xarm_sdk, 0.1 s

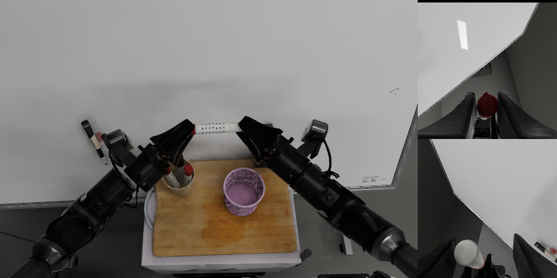R 287 -49 279, 68 72 10, 18 -4 -98, 46. L 279 60 287, 69 -71 15, -20 0 98, 18. Camera 14 15 813, 43 1 -90, -2 -100 -2
right.set_servo_cartesian([286.9, -48.8, 279.2, -84.4, -9.0, -44.3])
right.set_gripper_position(391)
left.set_servo_cartesian([279.5, 59.8, 287.3, 81.5, -8.2, 45.5])
left.set_gripper_position(154)

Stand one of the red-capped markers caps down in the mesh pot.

right.set_servo_cartesian([283.4, -50.5, 289.7, -82.2, -9.1, -44.6])
right.set_gripper_position(62)
left.set_servo_cartesian([279.4, 59.6, 286.5, 81.6, -8.4, 45.3])
left.set_gripper_position(47)
